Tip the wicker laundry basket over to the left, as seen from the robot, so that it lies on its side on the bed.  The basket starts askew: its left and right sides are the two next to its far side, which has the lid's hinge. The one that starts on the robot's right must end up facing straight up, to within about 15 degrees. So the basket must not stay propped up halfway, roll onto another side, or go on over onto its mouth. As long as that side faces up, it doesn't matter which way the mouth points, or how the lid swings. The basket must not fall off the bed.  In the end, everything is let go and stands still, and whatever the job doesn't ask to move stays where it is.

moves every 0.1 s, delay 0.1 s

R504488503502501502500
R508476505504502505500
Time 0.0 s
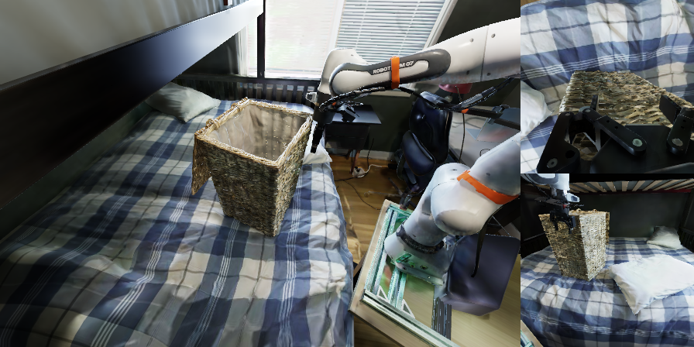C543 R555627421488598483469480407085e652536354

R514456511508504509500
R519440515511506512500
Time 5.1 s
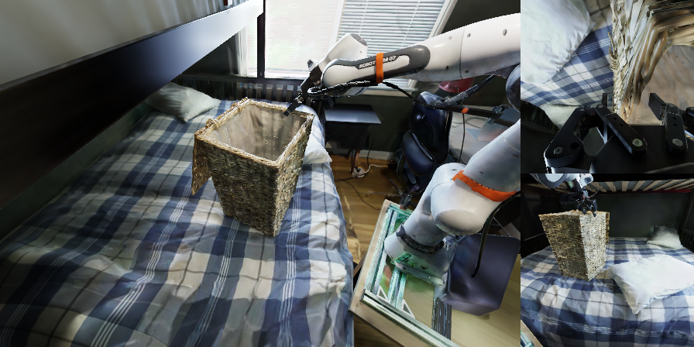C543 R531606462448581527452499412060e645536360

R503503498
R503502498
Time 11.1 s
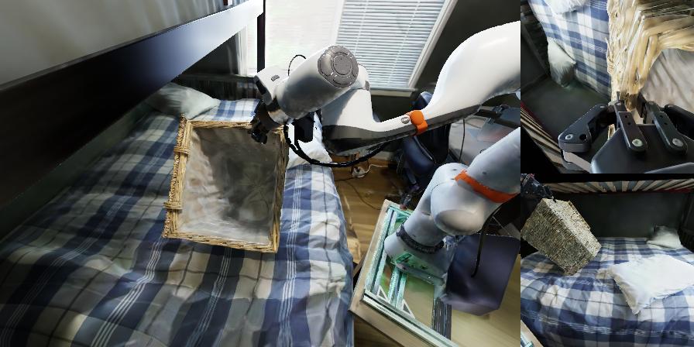C543 R494585390455566560489563423019e643536345

R498499461510497501490
R500501461510497501490
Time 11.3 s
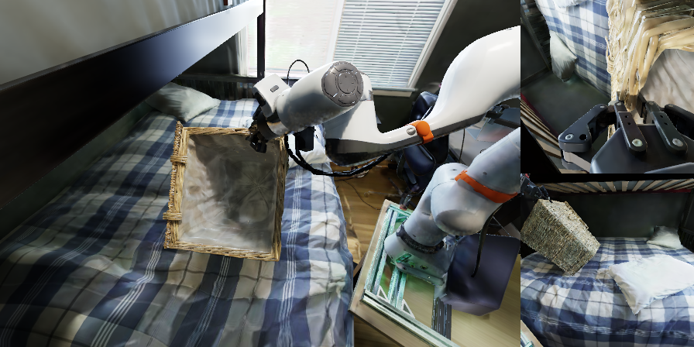C543 R494586382453563562492567426019e643536344

R502503457511497502490
R502501465509497502490
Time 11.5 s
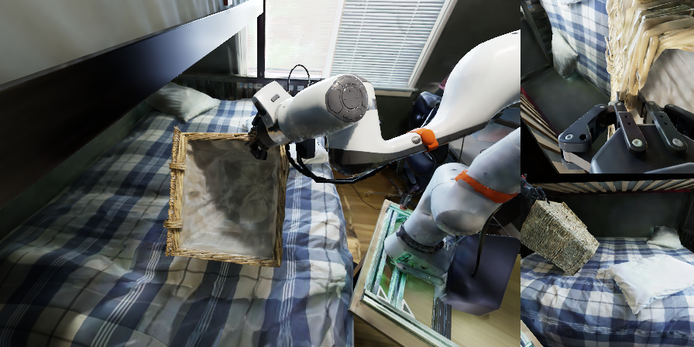C543 R494588376452560564494570429019e644536342

R503502465510498502490
R504503464510498502490
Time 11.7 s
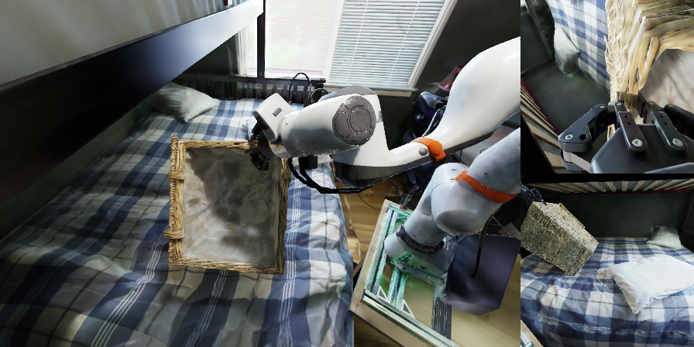C543 R494590372451559565495572431019e644536342

R504505460512498503490
R503502469510499503490
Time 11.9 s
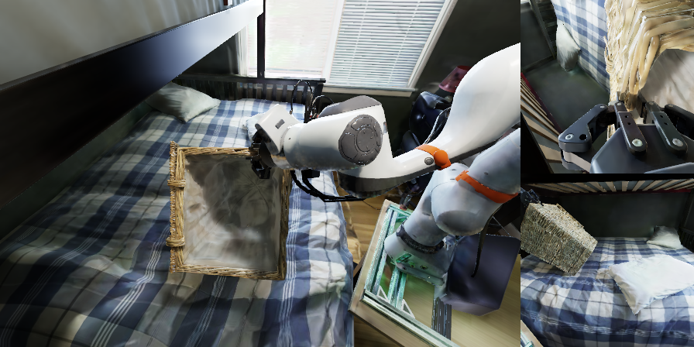C543 R495592366451556567496575434019e644537341

R502503468510499503490
R501504467510500503490
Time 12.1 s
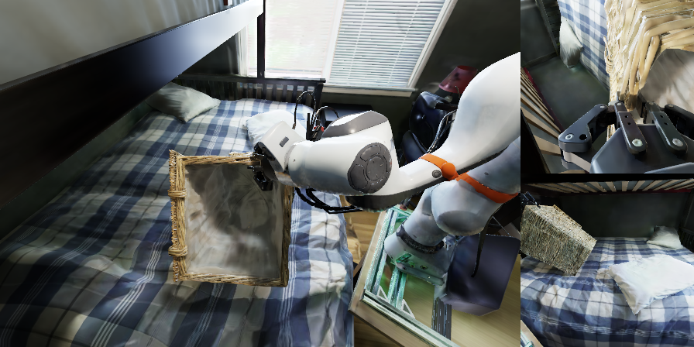C543 R496594361450553568497578437019e644537340

R499506462511499503490
R498502470509500503490
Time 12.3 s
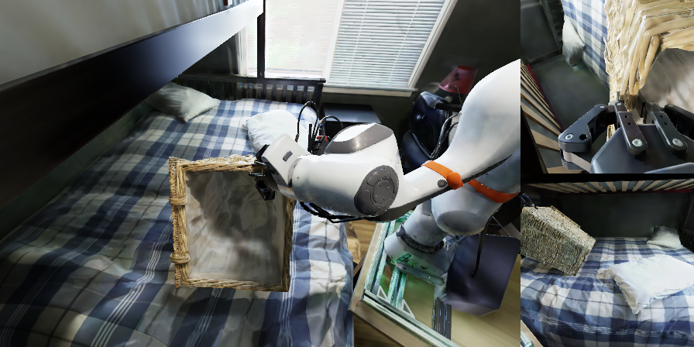C543 R497597355450550570497581441019e643537339

R495502469509500503490
R493503468510500503490
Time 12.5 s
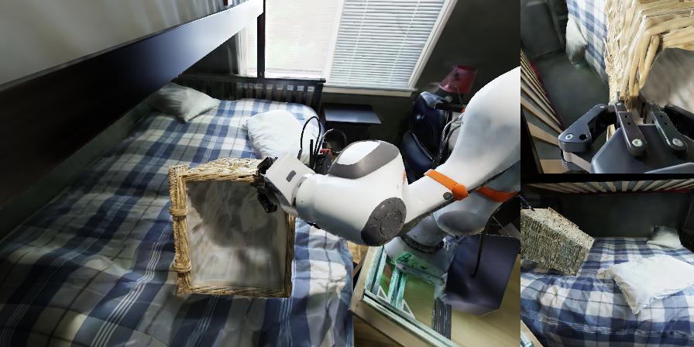C543 R498600350449548572498583444019e642537339

R491505463511500503490
R490500471509500503490
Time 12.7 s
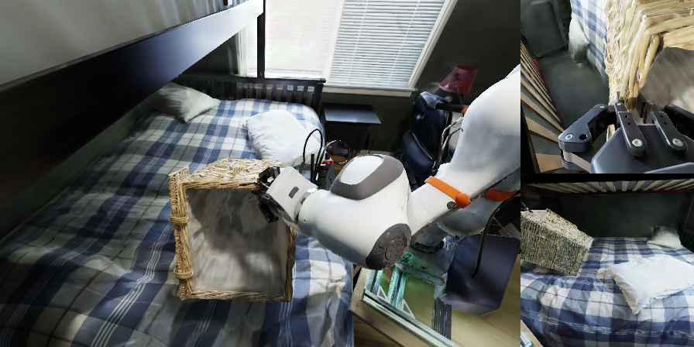C543 R499603345449544574499585448019e638537340

R488500471508501504490
R486501469508501504490
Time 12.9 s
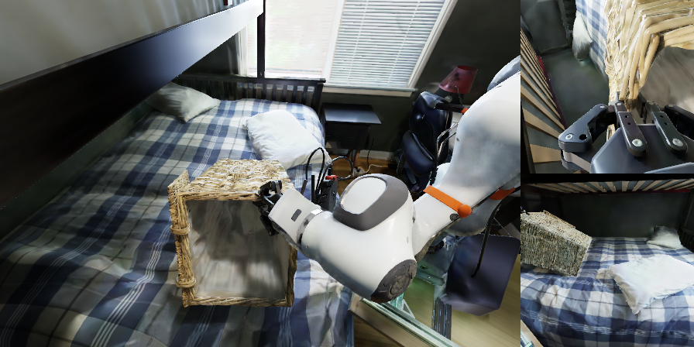C543 R499606340449541575499587452019e634537341

R486504464509501504490
R486500471508501504490
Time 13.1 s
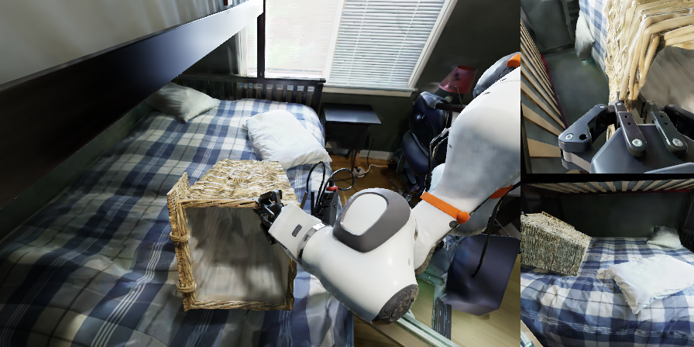C543 R500610334449537577500590456019e626539344

R487501469507501505490
R489502467507501506490
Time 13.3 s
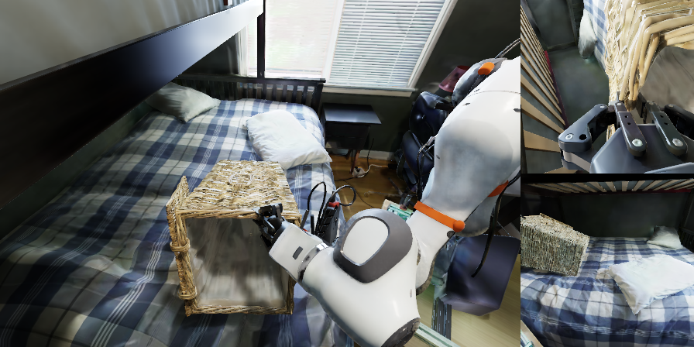C543 R500612331449535579500591459019e621540345

R490506461507500506490
R489504465505499505490
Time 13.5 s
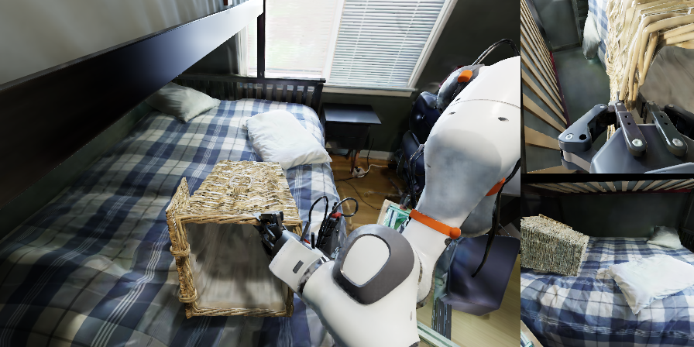C543 R500614328450531581498593463019e615542346

R490508462505499505490
R492512461505498506490
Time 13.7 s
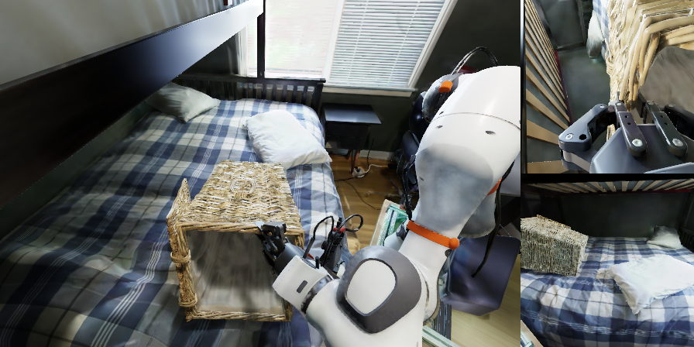C543 R501616324449528582497594466019e610544346

R494517456506498506490
R493514463505498505490
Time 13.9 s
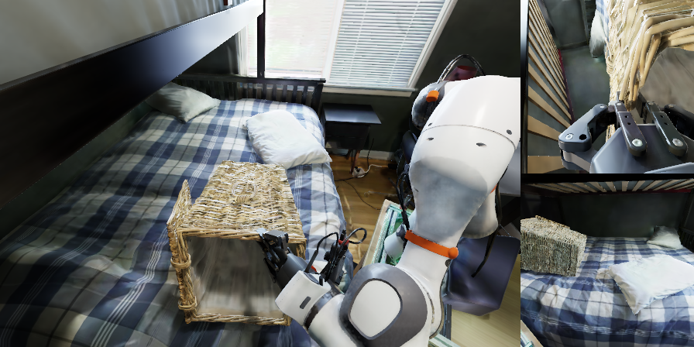C543 R503619319449524582495595469019e605547344

R494517463505498506490
R495520463505499506490
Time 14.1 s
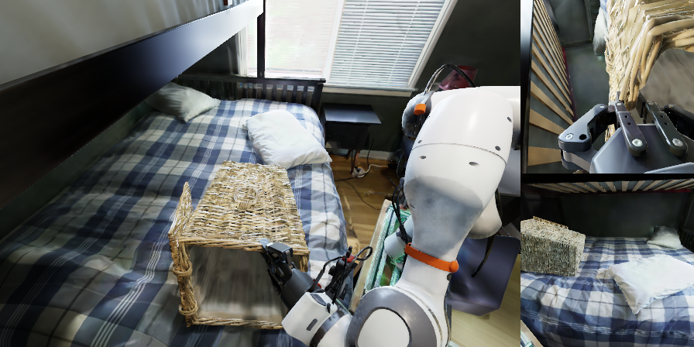C543 R504622315448521583495596472019e601550342

R496522462505499507490
R494517468504499506490
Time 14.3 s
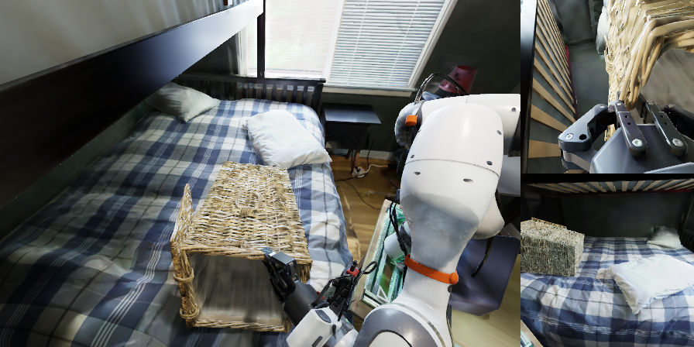C543 R506625310447517583493597476019e597553339

R493517471503499506490
R492514476502499506490
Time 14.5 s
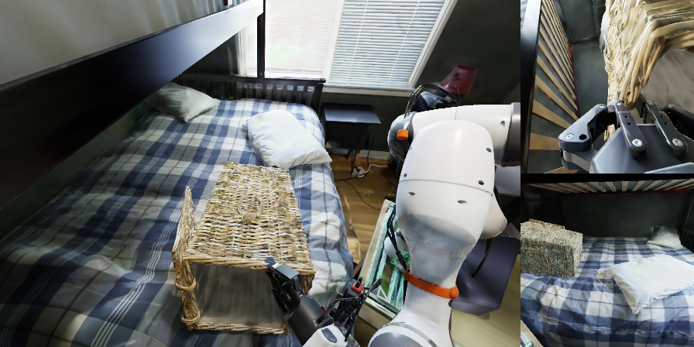C543 R507629307447514583492597479019e594556336

R491512478502500505490
R491511480502500505490
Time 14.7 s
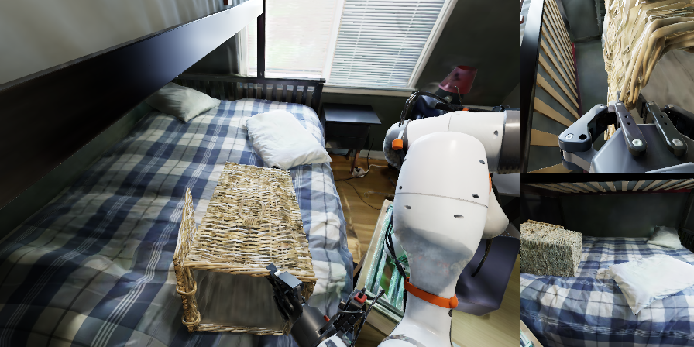C543 R508631304446512583491598480019e592559334

R490509483501500505490
R490508485501500505490
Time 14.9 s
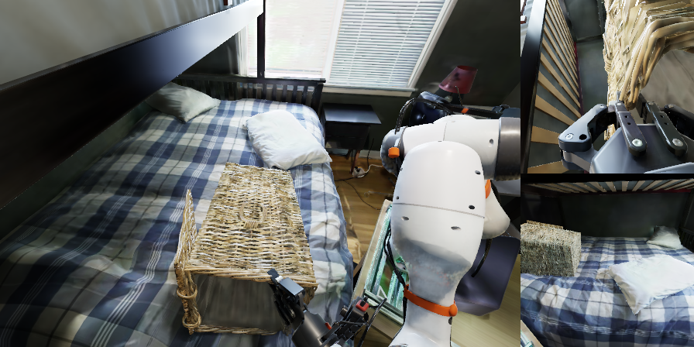C543 R509633302446510584490598482019e591561332

R489507486500500504490
R489506487500500504490
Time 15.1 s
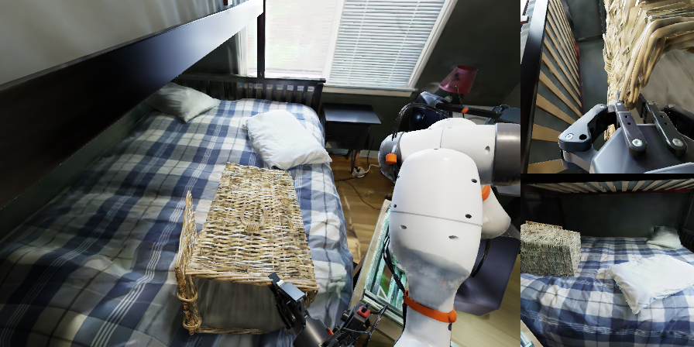C543 R509634301446508584489598483019e590562330

R489506488500500504490
R489506488500499504490
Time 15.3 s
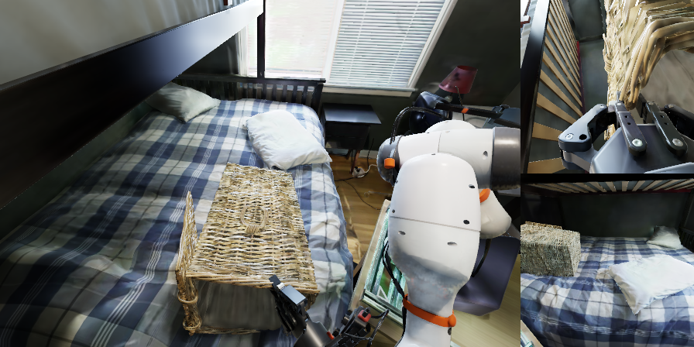C543 R509635300446507584489598484019e589564329

R489506489500499504490
R489504491499499504490
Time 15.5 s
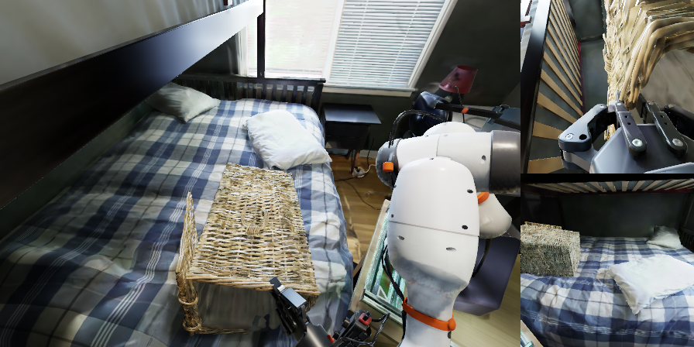C543 R510636299446507584489598485019e589565328

R488502492499499504490
R488502493499499504490
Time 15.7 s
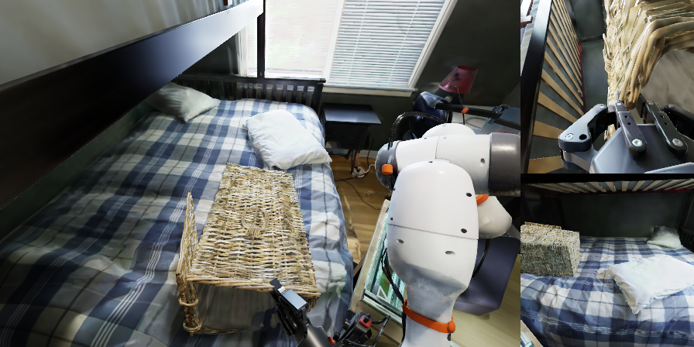C543 R510636299446506584488598485019e588565328

R488502493499499504490
R488502493499499504490
R488501493499499504490
R488501493499499504490
R488501493499499503490
R488501493499499503490
R488501493499499503490
R488501493499499503490
R488501493499499503490
R488501493499499503490
R494501496499500502540
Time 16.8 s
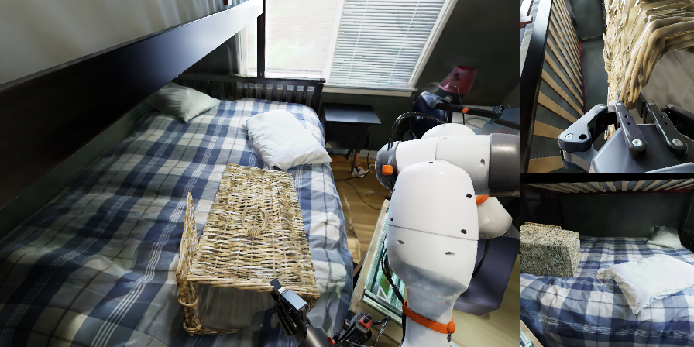C543 R510636299446506584488598486019e588565328

R500500499500500500540
R500500499500500500540
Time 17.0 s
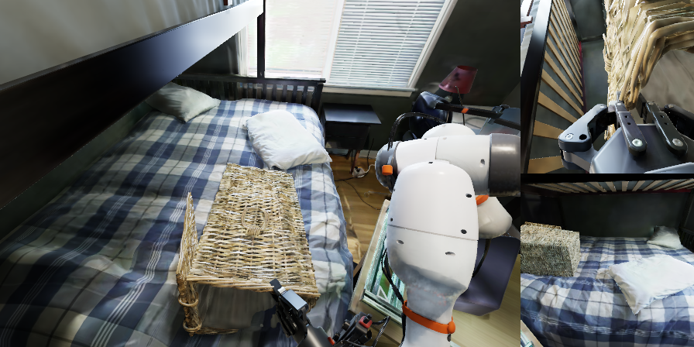C543 R509636299447506584488598486028e588565328

R501500497500500500540
R502500495500499500540
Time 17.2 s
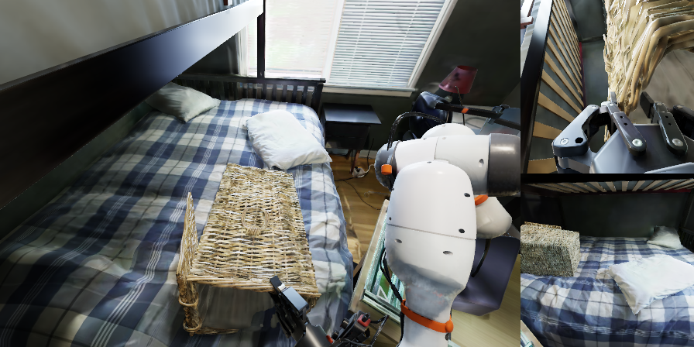C543 R509636300447506585488598486046e588565328

R503500493500499500538
R508499486500499500529
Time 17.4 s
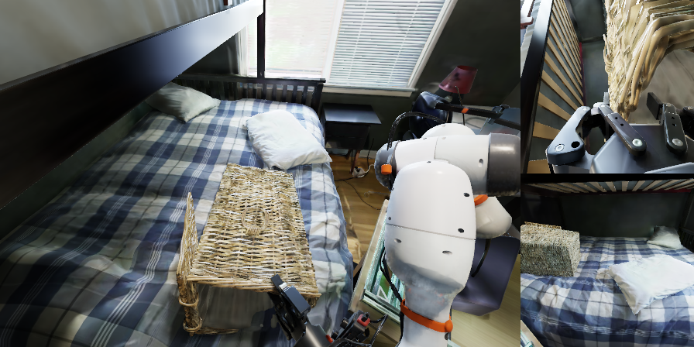C543 R509636300447506585488598486064e588565328

R512498479500499500520
R520496467500499500511
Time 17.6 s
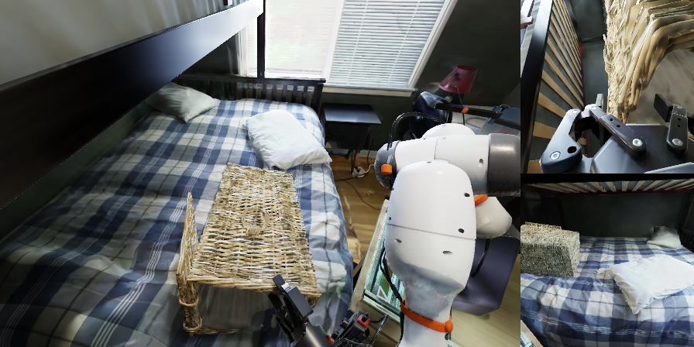C543 R510636299447506584488598486082e589565327

R526494458
R523494461
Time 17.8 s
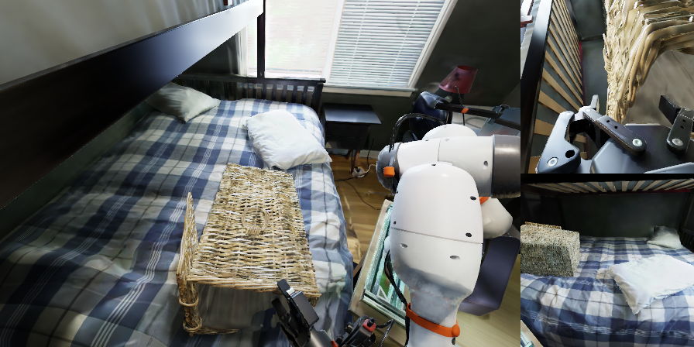C543 R513635295446506584489598486084e589565325

R521493463
R518493468
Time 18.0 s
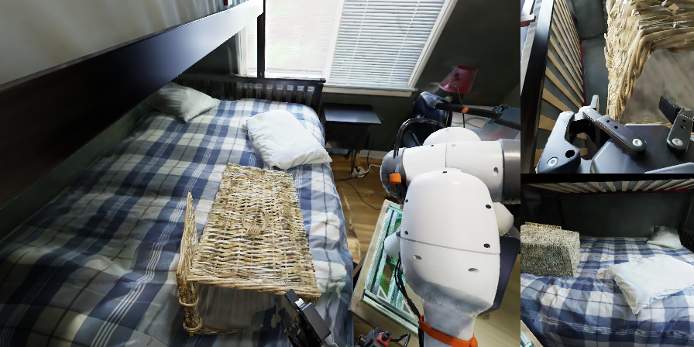C543 R516634290445505583488598486084e590566322

R516493472
R514493475
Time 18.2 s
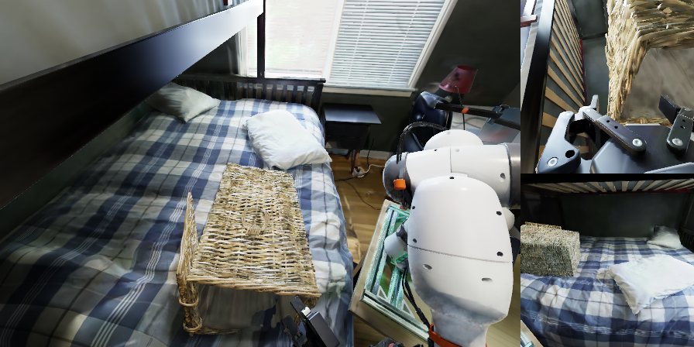C543 R518633286445505583488598486084e591567320

R512495480
R513491479
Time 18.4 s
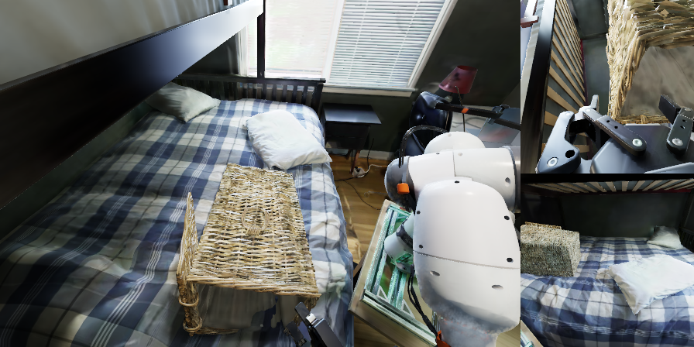C543 R520632283445505583488598486084e591567319

R514486476
R512488479
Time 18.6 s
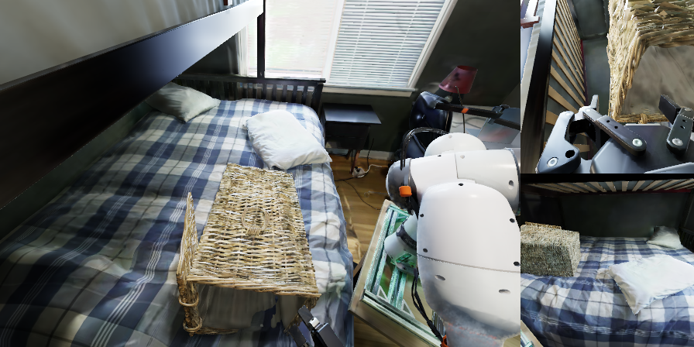C543 R520631282445505583488598486084e592567318

R510492483
R508496489
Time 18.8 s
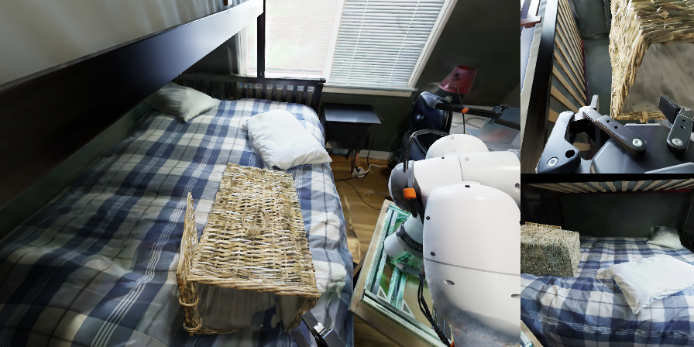C543 R522629280445505583488598486084e593567316

R506499493
R504500494
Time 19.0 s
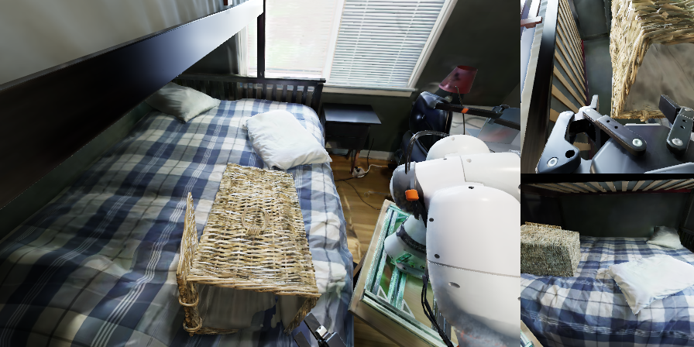C543 R522629279446505584488598486084e593568316

R503500496
R502500497
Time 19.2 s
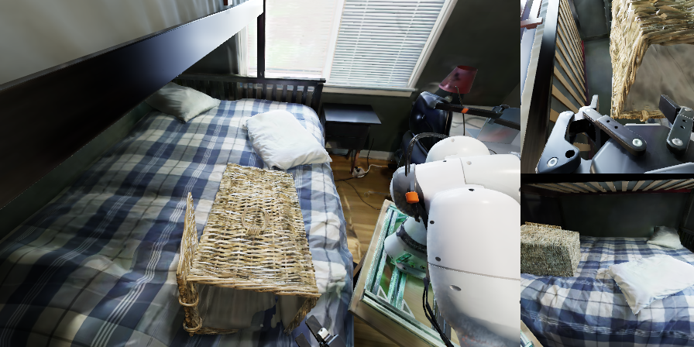C543 R523629278446506584488598486084e593568315

hold
hold
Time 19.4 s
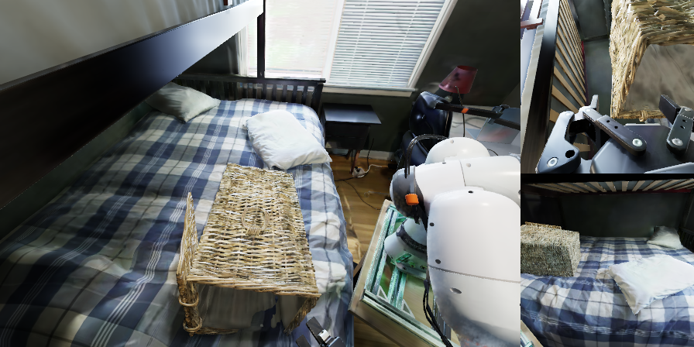C543 R523629278446506584488598486084e593569315

hold
hold
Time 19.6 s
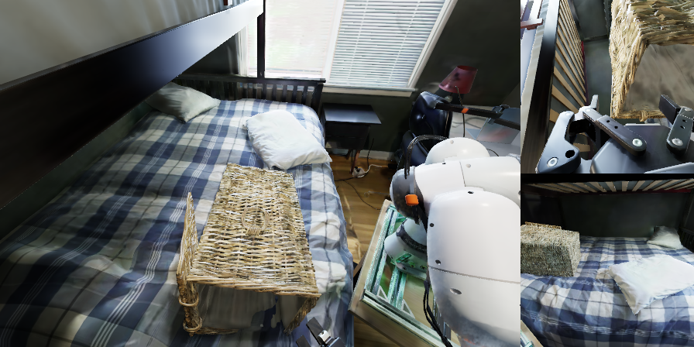C543 R523629278447506584488598486084e593569315

hold
hold
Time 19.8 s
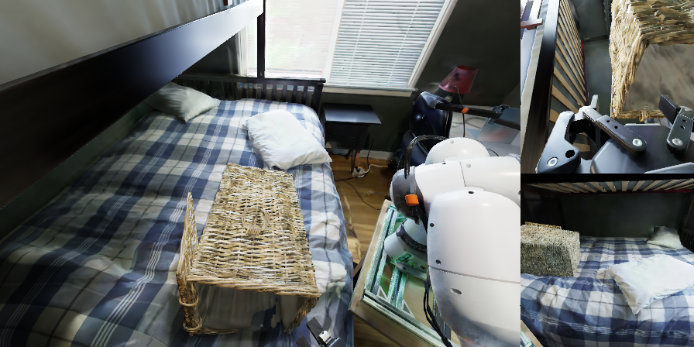C543 R523629278446506584488598486084e593569315

hold
hold
